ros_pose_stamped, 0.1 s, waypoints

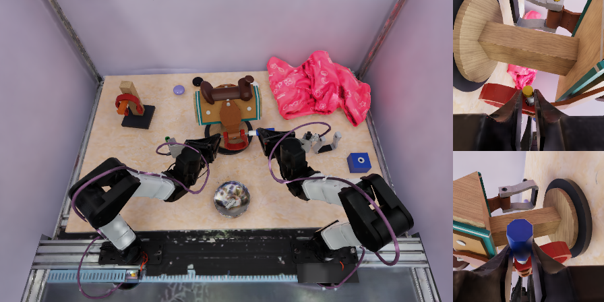R 359 -125 141, 94 20 -26, -25 -10 -96, 22. L 353 33 122, 94 -25 -25, 26 2 97, 12. Camera -161 -26 951, 49 2 -87, 0 -100 -3
right_pose: {position: {x: 0.3594, y: -0.1249, z: 0.1406}, orientation: {x: -0.629, y: 0.486, z: -0.390, w: 0.464}}
right_gripper: {position: 0.0219}
left_pose: {position: {x: 0.3533, y: 0.0328, z: 0.1223}, orientation: {x: 0.603, y: 0.509, z: 0.353, w: 0.502}}
left_gripper: {position: 0.0117}

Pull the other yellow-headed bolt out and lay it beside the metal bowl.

right_pose: {position: {x: 0.3568, y: -0.1294, z: 0.1392}, orientation: {x: -0.632, y: 0.489, z: -0.394, w: 0.454}}
right_gripper: {position: 0.0071}
left_pose: {position: {x: 0.3531, y: 0.0330, z: 0.1214}, orientation: {x: 0.602, y: 0.510, z: 0.356, w: 0.501}}
left_gripper: {position: 0.0000}
